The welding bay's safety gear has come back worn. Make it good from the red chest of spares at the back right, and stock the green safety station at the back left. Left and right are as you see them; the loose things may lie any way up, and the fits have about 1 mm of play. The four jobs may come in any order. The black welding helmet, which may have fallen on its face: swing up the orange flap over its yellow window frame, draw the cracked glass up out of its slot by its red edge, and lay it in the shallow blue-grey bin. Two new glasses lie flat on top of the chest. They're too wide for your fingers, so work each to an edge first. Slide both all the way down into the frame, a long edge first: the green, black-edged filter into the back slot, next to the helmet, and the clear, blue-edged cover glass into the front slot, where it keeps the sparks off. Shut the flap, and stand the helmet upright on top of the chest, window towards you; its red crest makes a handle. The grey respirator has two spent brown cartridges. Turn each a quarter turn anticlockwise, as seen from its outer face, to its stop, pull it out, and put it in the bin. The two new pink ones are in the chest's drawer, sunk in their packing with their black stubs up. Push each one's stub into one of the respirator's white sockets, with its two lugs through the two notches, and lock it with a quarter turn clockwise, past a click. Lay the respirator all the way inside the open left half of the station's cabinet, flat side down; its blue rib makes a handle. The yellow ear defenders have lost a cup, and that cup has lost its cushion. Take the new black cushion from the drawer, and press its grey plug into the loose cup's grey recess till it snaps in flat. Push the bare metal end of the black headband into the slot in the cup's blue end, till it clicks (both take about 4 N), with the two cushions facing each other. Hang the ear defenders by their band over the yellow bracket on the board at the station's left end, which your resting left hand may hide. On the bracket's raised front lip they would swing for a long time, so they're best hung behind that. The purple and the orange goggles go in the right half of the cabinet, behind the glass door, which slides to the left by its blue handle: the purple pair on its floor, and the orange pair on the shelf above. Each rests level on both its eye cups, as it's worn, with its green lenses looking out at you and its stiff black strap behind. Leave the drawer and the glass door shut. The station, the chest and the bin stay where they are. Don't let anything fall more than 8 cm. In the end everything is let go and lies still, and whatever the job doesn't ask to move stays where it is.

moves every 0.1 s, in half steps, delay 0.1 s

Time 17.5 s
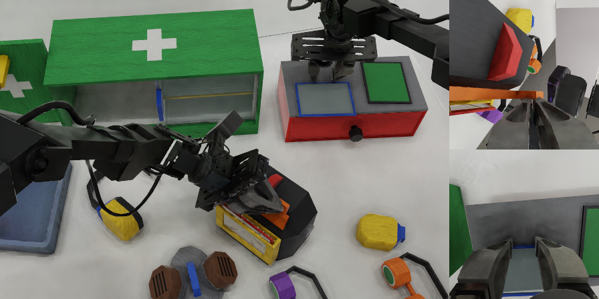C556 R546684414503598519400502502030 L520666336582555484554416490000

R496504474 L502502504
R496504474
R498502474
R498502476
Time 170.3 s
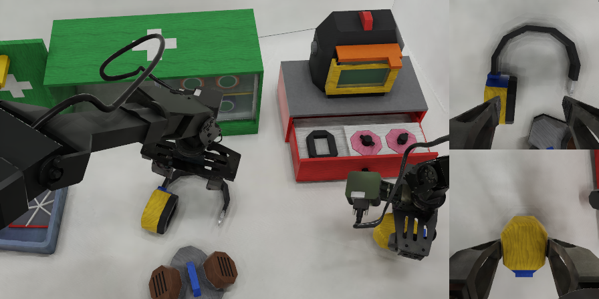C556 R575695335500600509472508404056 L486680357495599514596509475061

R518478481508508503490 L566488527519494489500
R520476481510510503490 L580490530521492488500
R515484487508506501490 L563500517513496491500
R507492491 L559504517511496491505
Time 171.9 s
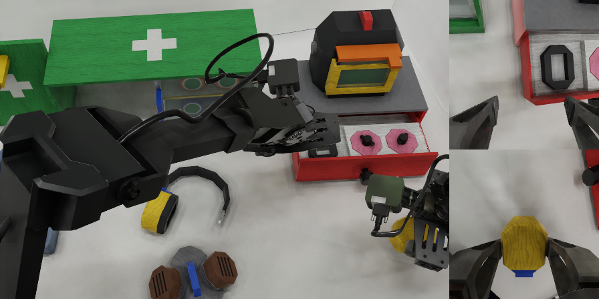C556 R578691332500599514467513406056 L531674372522587544597477497065

L551516518503492486500
L549518516503492486500
L547512514505494486500
L539510511505496490500
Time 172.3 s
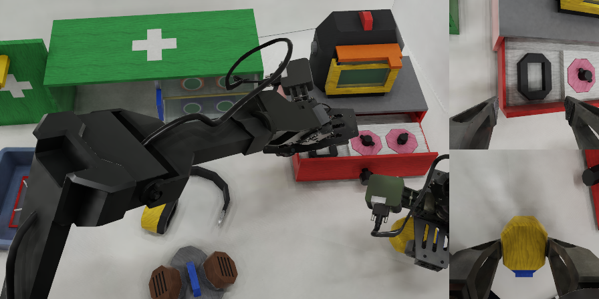C556 R578691332500599514467513406056 L539676375527584547595468503065

L525508508502500494500
L520510506502500496505
L518512505500498496505
L518512503500498496500
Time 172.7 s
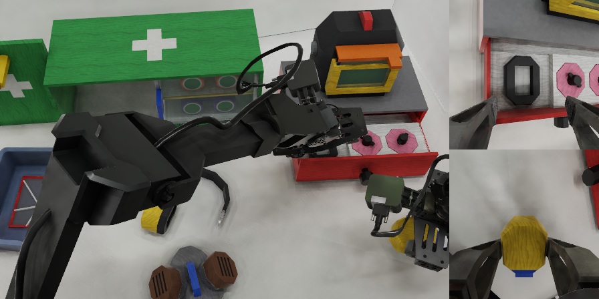C556 R578691332500599514467513406056 L542677376529583548593465504068

L520508504502498496500
L518510503502500496500
L516510503500500496500
L516510503
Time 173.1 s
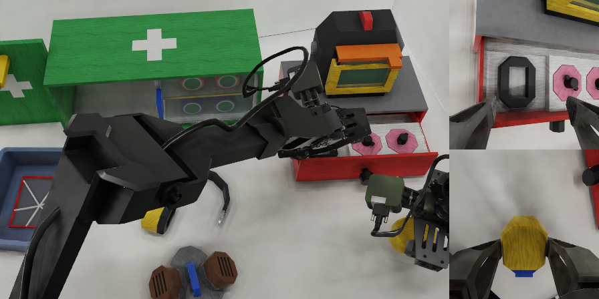C556 R578691332500599514467513406056 L545678377530582549593462506069

L514508501
L508504503
L506504500
L506502500
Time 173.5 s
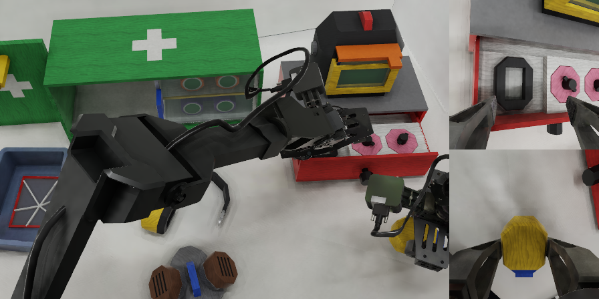C556 R578691332500599514467513406056 L546678377531582549592462506069

L504504500
L504504498
L504502498
hold
hold
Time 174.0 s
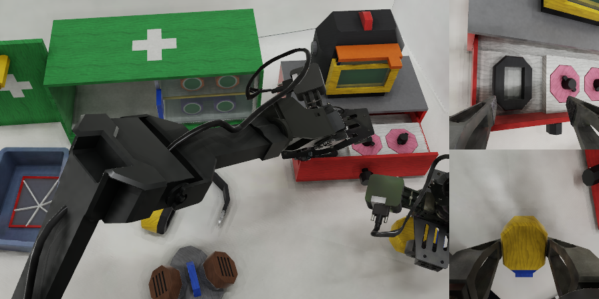C556 R578691332500599514467513406056 L546679377531582549592462506069

hold
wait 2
L496512506500500524500
L491524509498500548500
L489540509495500560500
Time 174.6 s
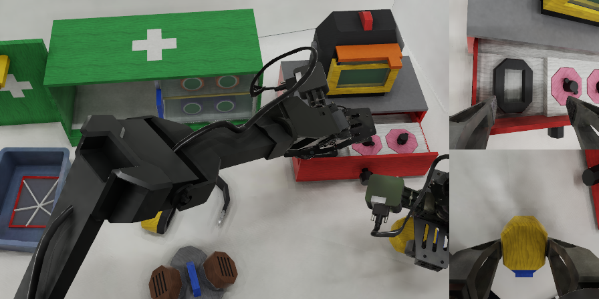C556 R578691332500599514467513406056 L546681378520585549596473507069

L491546513495500558500
L490550521497500536500
L490550529499500518500
L490532521500500506500
